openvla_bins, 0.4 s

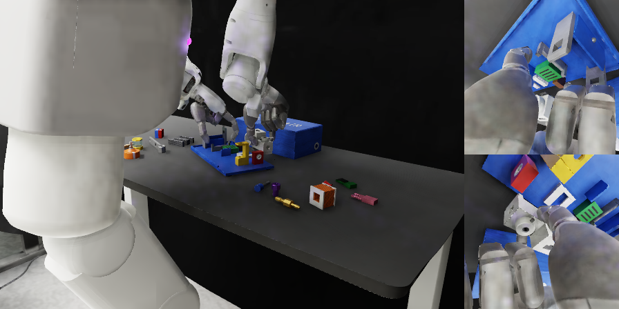R 84 -33 1081, -7 96 27, -89 7 -46, 28, tips -42 -81 195, -40 -118 196, -19 -80 97, 0 -82 92, 20 -87 81. L -42 -51 1164, 8 99 14, 90 -13 41, 71, tips -52 62 200, -52 143 200, -17 78 100, 1 80 93, 21 82 84. Camera 347, 0 -95 -30

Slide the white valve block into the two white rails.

128 128 128 128 128 128 0 128 128 128 128 128 128 128 128 128 128 128 128 128 128 128 128 134 130 128 128 128 194 128 128 128 128 128 128 128 128 128 128 128 128 128 128 128
